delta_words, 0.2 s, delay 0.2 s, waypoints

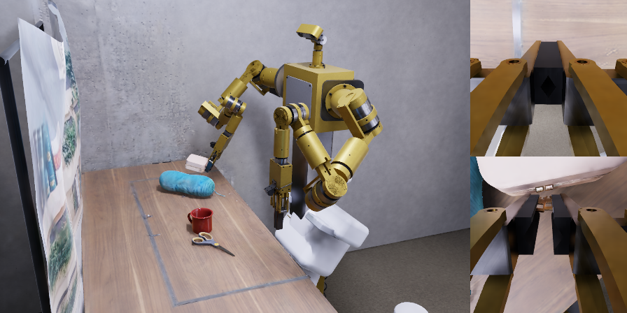R -135 816 2058, -45 88 18, 37 -1 93, 10. L 147 722 1307, 0 100 -3, -36 3 93, 0. Camera 907, 0 34 94, 100 0 0

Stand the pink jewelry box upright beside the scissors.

R left 5 up 115 near 100 ccw 31 tipleft 4 close 10
